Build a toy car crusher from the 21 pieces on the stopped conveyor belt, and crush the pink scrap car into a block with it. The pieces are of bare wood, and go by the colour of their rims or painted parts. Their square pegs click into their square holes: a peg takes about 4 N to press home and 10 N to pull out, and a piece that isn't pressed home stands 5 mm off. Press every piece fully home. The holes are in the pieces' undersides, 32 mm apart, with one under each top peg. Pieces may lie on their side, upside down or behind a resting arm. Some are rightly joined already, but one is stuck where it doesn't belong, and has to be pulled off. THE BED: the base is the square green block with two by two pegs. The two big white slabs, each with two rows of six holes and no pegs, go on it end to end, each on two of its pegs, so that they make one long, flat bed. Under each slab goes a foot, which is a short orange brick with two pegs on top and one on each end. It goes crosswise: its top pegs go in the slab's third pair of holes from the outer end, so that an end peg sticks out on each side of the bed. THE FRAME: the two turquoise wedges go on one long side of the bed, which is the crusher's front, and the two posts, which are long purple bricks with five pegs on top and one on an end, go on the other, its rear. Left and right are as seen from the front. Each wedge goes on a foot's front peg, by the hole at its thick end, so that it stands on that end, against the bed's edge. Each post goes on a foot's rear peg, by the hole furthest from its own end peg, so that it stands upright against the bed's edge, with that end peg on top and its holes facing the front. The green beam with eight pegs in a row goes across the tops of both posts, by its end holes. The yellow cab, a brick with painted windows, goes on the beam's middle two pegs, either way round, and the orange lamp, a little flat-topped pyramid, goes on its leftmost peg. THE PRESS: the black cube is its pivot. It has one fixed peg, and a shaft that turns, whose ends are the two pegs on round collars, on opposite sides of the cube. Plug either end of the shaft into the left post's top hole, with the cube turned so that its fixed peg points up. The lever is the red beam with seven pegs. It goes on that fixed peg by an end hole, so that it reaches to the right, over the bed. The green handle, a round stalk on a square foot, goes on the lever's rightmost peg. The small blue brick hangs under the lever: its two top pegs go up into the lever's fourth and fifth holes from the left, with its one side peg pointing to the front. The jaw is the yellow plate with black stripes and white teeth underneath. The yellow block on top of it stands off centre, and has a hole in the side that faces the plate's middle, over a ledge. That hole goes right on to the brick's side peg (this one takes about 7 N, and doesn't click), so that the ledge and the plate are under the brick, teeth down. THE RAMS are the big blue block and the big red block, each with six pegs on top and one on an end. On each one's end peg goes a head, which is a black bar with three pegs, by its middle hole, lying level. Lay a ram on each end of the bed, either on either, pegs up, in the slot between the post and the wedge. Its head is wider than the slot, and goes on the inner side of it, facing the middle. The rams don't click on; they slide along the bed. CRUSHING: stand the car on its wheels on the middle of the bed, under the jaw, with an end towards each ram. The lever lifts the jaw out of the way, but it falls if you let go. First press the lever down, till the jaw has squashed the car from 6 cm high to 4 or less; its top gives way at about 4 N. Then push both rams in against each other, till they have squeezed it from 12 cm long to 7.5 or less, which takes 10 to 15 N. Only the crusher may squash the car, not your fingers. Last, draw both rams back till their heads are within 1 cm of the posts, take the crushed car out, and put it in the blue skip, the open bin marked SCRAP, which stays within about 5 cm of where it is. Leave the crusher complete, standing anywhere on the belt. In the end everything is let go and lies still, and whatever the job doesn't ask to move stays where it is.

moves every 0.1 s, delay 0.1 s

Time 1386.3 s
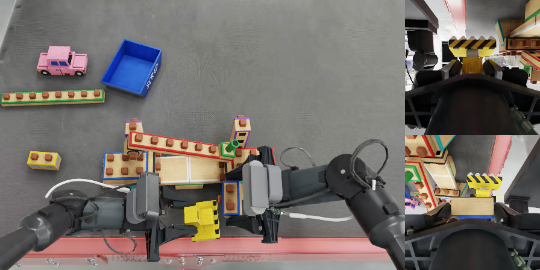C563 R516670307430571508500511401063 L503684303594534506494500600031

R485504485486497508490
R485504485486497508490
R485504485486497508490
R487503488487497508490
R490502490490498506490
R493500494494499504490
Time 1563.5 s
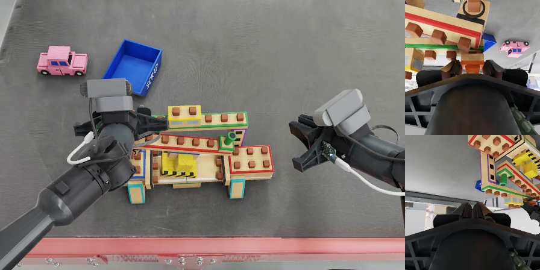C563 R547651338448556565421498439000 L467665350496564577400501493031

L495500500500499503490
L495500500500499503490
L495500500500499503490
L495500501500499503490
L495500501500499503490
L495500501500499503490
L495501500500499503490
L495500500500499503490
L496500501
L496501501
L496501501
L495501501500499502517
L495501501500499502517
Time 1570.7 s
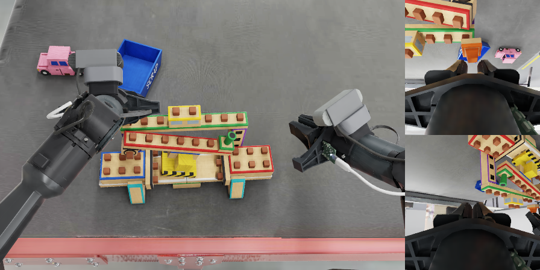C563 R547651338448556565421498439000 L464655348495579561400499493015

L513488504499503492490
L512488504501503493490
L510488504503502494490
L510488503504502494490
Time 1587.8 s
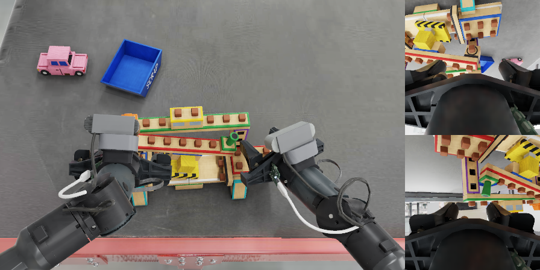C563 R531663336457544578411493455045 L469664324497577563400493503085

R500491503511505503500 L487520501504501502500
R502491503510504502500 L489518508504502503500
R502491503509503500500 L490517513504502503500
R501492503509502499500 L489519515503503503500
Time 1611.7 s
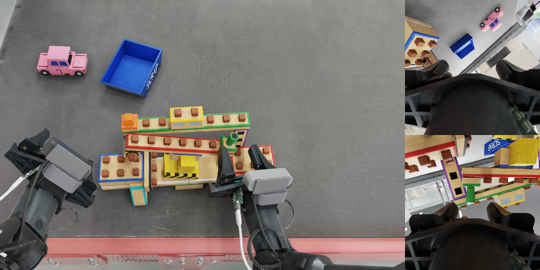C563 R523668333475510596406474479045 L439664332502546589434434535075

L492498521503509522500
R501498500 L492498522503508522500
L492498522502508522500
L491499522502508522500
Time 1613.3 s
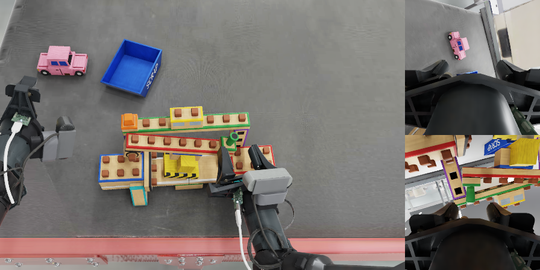C563 R523668333475510596406474479045 L420660356488540591536417542075

L488504521498507517500
L489504520498507515500
L490503520499507515500
L491503519499507515500
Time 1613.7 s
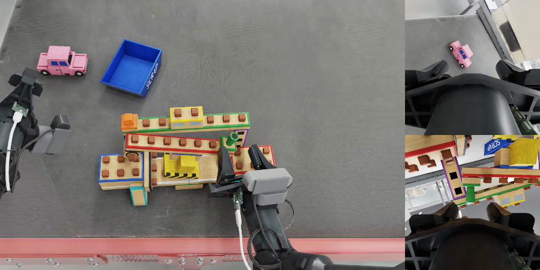C563 R523668333475509596406474479045 L416662361487541590555427541075

L492503519499507514500
L492504519499507513500
L493504519499507512500
L494504518499507511500
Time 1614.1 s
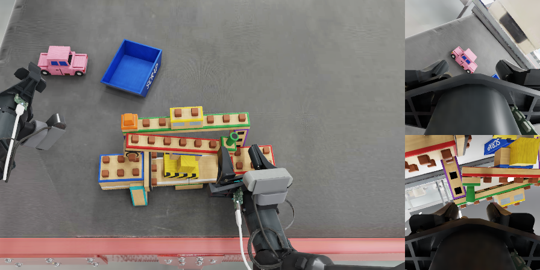C563 R523668333475509596406474479045 L413664368488541590573442536075

L495504518499507511500
L495503517499506510500
L496501512500503506500
L496500510500502504500
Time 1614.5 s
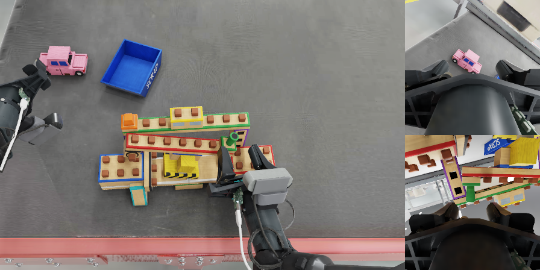C563 R523668333475509596406474479045 L413667373491543590584455530075

L496499509501502503500
L496499509501502502500
L496499507501501501500
L496498506501500501500
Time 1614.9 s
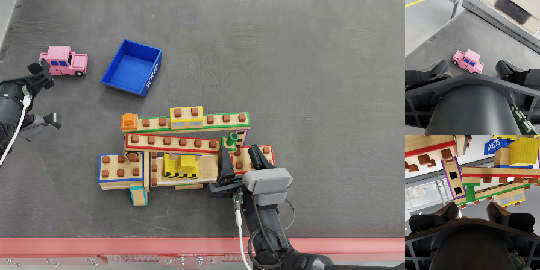C563 R523668333475509596406474479045 L413668376493544590588461526075

L496498507501500501500
L496498507502500501500
L496496505
L496495502502498497500
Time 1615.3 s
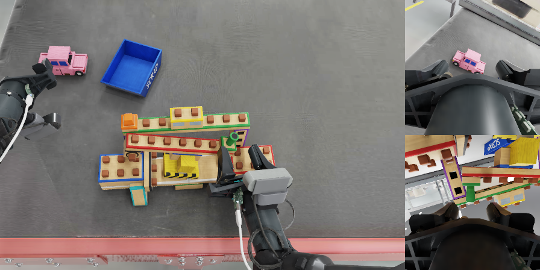C563 R523668333475509596406474479045 L413670378494544589592467523075

L496493501502497495500
L496492500502497495500
L496493500502497495500
L496493500502497495500
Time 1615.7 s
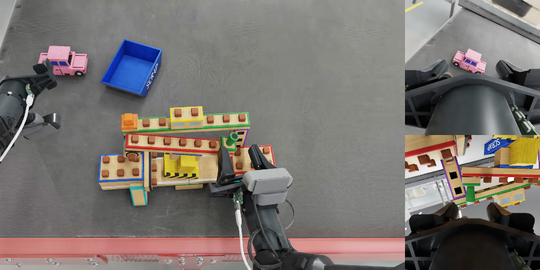C563 R523668333475509596406474479045 L413670378494544589592468522075

L496492500502497495500
L496492500502497495500
L496493500502497495500
L497493500502497495500
L497493500502497495500
L497492500502497495500
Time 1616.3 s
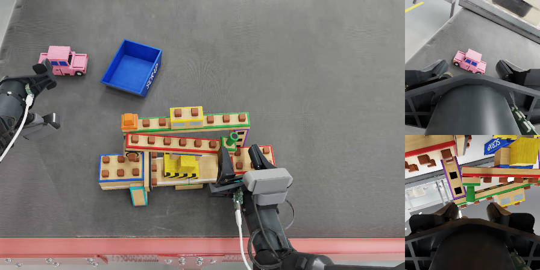C563 R523668333475509596406474479045 L413670378494544589592468522075

L497493500502497495500
R500503505 L497496506502499498500
R499506510500500501500 L498499511501502502500
R498508514 L499503516501505505500
R497509516500500502500 L499504516501505506500
R496507515 L499503515501505506500
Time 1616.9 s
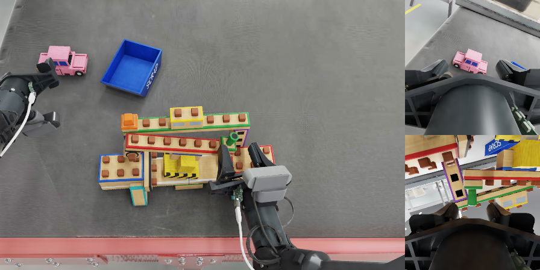C563 R523669335475510596406474478045 L413673382496546589595474518075

R496504513 L498501512501503504500
R497501511 L498498510502502501500
R498499510 L498496508502502501500
R498499510 L498494507502501501500
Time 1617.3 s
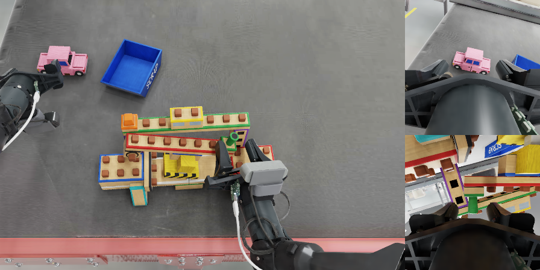C563 R522671338475510596406473478045 L413677386498547588598483511075

R498500509 L497493506502500499500
R498500509 L497491504502500498500
R498500510500501502500 L498490501503499496500
R499500508 L497488500503497495500
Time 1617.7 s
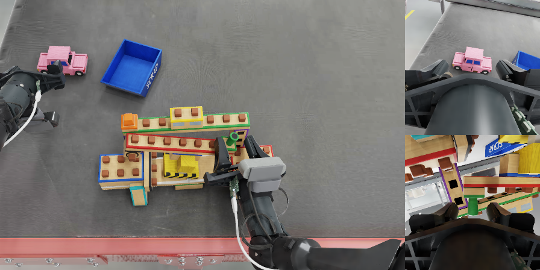C563 R521671340475509596406473478045 L413679387499548588599487508075

R499501506 L496488500503497496500
R499500504 L496488500503496495500
R499499504 L496489499503496495500
R500499504 L496489499502497495500
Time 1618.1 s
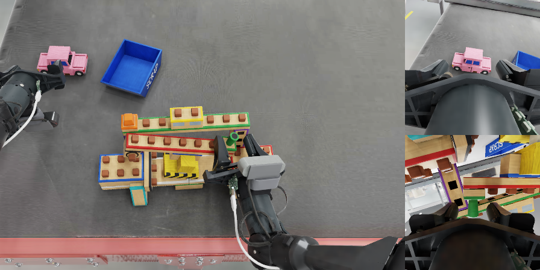C563 R521672341475509596406473478045 L413679388500547588599488507075

R500499504 L496489499502497495500
R500500503 L496489499502496495500
R499500503 L496488500503496495500
R499499503 L496488500503496495500
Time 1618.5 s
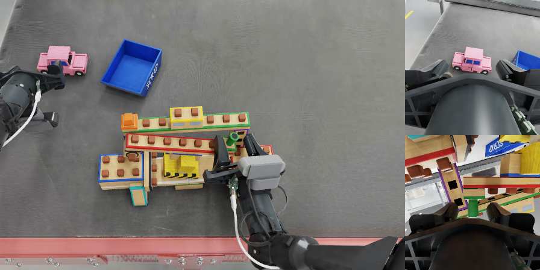C563 R521672341475509596406473478045 L413679387500548588599488507075

R500499503 L496488500503497495500
R500499504 L497489499503497495500
R500500503 L497488499502497495500
R500500503 L497489499502497495500
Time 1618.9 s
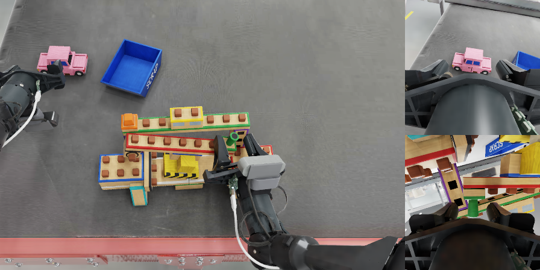C563 R521672341475509596406473478045 L413679388500548588599487507075

R499499503 L497489499502496494500
R499499503 L497488500503496495500
R500499503 L496488500503496495500
R498500506 L496488500503497495500
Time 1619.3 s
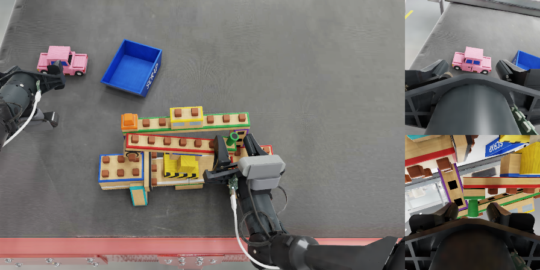C563 R521672341475509596406473478045 L413679387500548588599488507075

R497501509 L497488500503497495500
R496501509 L497488500503497495500
R498500507 L496488500503497495500
R499499505 L497488499503497495500
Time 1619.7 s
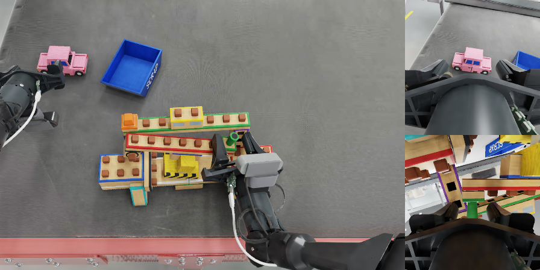C563 R520672343475509596406473478045 L413679388500548588599488507075

R500499504 L497488499502497495500
R499500504 L497489499502496495500
R499499504 L497488499503496495500
R499500503 L497487500503497495500
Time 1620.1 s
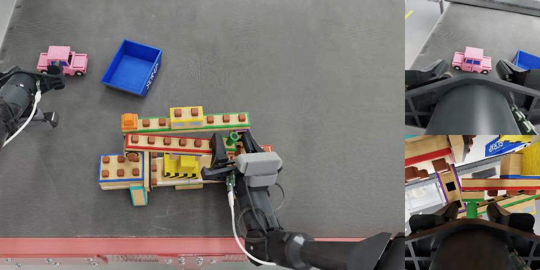C563 R520672343475509597406473478045 L413679387500548588599488507075

R500500502 L497488500503497495500
R500501502 L497488499503496495500
R500501502 L497488499503496495500
R500501502 L497489499502497495500
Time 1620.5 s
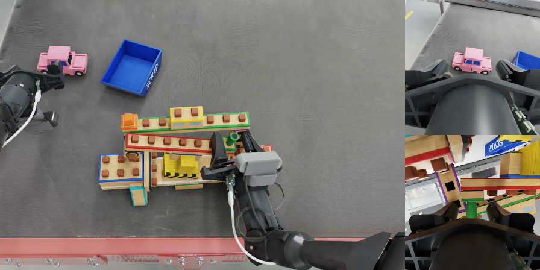C563 R520672343475508597406473478045 L413679388500547588599488507075

R500501502 L497489499502497495500
R500500502 L497489499502497495500
L497488500503496495500
L497488500503496495500
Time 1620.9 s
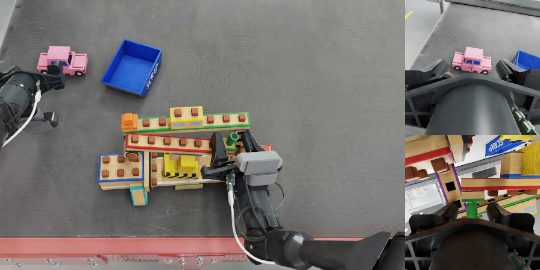C563 R520672343476508597406472479045 L413679387500548588599488507075

L497488500503497495500
L497488499503497495500
L497488499502497495500
R499502501498500501495 L497489499502497495500
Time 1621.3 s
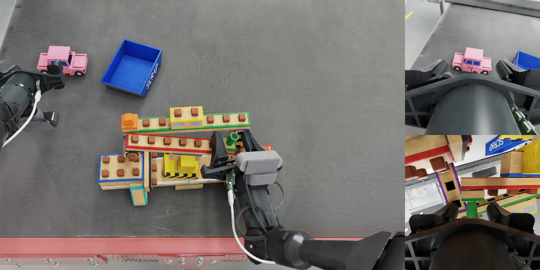C563 R520672344476508597406472479045 L413679388500548588599488507075

R499502501498500500495 L497489499502496495500
R498502501498500500495 L497487500503496495500
R498503500498500500495 L496487500503496495500
R499504500498499500495 L496487500503497495500
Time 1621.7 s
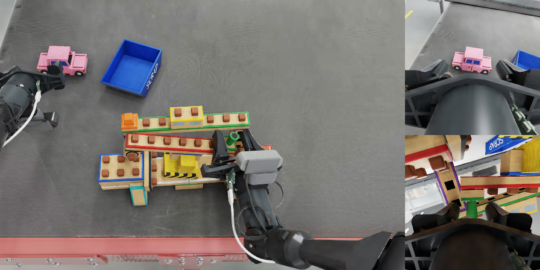C563 R520671344476508597406471480038 L413679387500548588599488507075

R498504500498499500495 L497487500503497495500
R498504500498499500495 L497487500503496495500
R497504499498499499495 L496487500503496495500
R497503499498499499495 L496488500503497495500
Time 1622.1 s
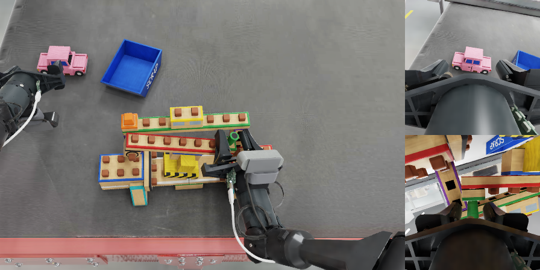C563 R521671344477508597407471480032 L413679387500548588599487507075

R497503499498499499495 L497488500503497496500
R497504499498499499495 L496488500503496496500
R498504499498499499495 L496488500503496495500
R498504500498499499495 L496488500503496495500
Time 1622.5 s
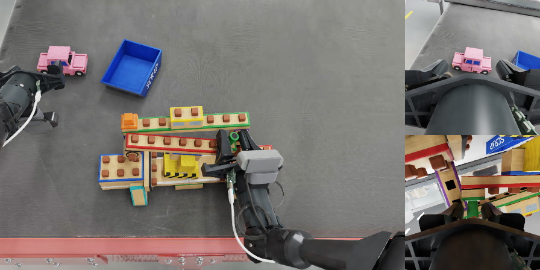C563 R521671344477508597407471480026 L413679388500548588599488507075

R498504500498499499495 L496488499503496495500
R497504499498499499495 L497489499502497495500
R497504499498499499495 L496489499502497495500
R497504499498499499495 L497489499502496495500
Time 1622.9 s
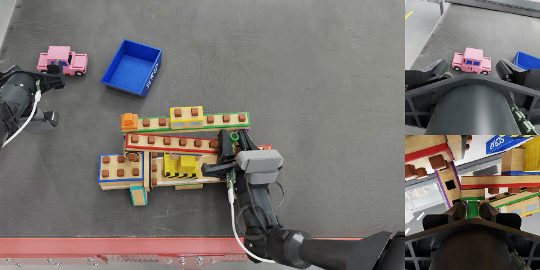C563 R520671344477508597407471480019 L413679388500548588599487507075

R498504499498499499495 L496488500503496495500
R498504499498499499495 L496488500503496495500
R498504499498499499495 L496488500503497496500
R498504499498499499508 L497488499503497495500
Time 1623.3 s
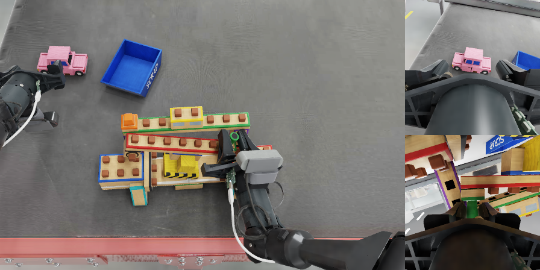C563 R520671344477508597407471480018 L413679388500548588599488507075

R497504499 L497488499502496495500
R498496500500500496500 L497493504502498498500
R499488500502500493500 L498497508502500500500
R498483501502500490500 L499504514501503503500
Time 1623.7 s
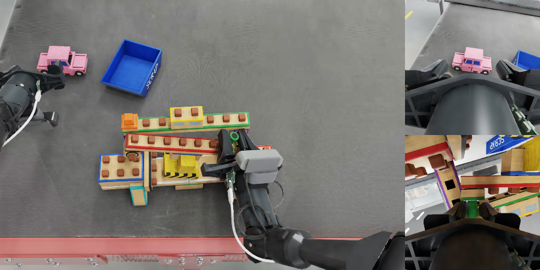C563 R520671344477508597406472480018 L413680388500548588599489506075

R497479500501500489500 L501508518501505505500
R495477500500501487500 L502510519501505505500
R493476499500501486500 L503510519501505505500
R491475499500500486500 L503507516501504503500
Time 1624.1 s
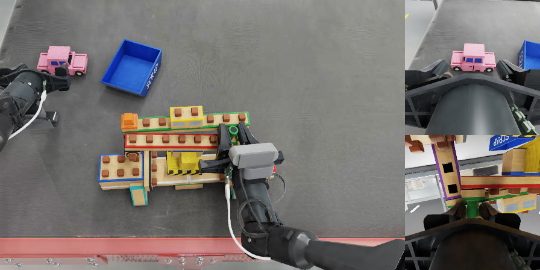C563 R519664345479508597403485480018 L414688394502551586600498499075

R489475498499499485500 L504503514502502501500
R488477497498499486500 L504495509
R487480497498498487500 L502487505503500498500
R488486497499497491500 L500482502504498496500
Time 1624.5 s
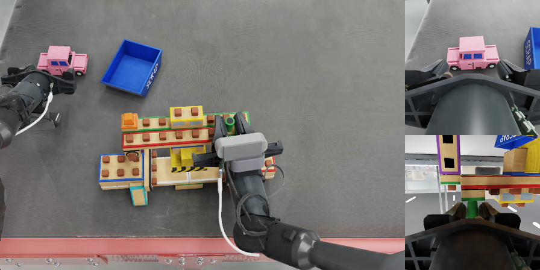C563 R517656345482510598402501482018 L415695397504554584600504493075

R489489497499497492500 L499480502504497495500
R489490497499496493500 L499480501504497495500
R488490497499496493500 L499480501504497495500
R488491497499496494500 L499481501504497495500
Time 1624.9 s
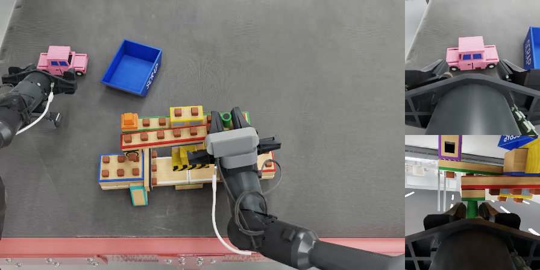C563 R515652345484511598402511483018 L415695398504554584600504492075

R490491497499496495500 L499480501504497495500
R490491497499495495500 L499480501504497496500
R491490497499495495500 L499481501504497495500
R491492497499495496500 L499481501504497495500
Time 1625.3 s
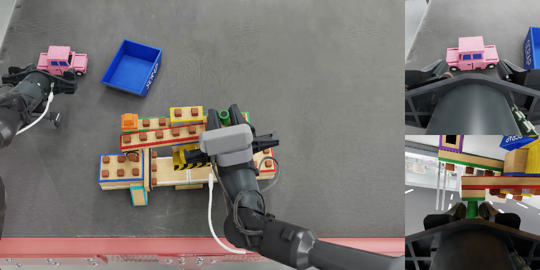C563 R514650344485512598403516483018 L415695398504554584600504492075

R491494497500495498500 L499480501504497496500
R492495497500495499500 L499481501504497495500
R492495497500495500500 L499481501504497495500
R492495497500495500500 L499481501504497496500
